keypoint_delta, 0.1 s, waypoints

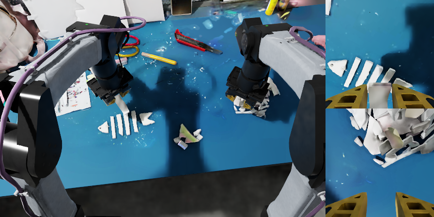R 193 646 336, 0 100 -4, 83 -2 -55, 25. L -151 635 349, -1 100 1, 79 0 61, 21. Camera 719, -3 90 44, 100 3 0

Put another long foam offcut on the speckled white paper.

R460488476505500506495501508 L438507542498500488500499502
